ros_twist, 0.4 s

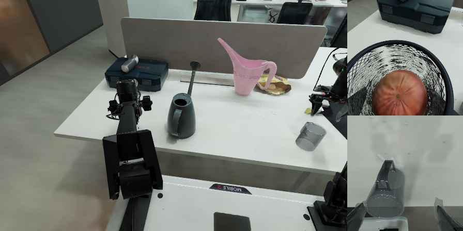R 345 -382 140, -10 0 -100, -6 -100 0, 88. L 283 414 151, 79 32 -52, 38 -93 0, 82. Camera -307 144 622, 75 11 -65, 15 -99 0

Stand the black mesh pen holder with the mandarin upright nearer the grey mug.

right_twist: {linear: {x: 0.000, y: 0.000, z: 0.000}, angular: {x: 0.00, y: 0.00, z: 0.00}}
right_gripper: {position: 0.087}
left_twist: {linear: {x: 0.082, y: -0.141, z: 0.175}, angular: {x: 0.00, y: 0.00, z: -0.39}}
left_gripper: {position: 0.067}
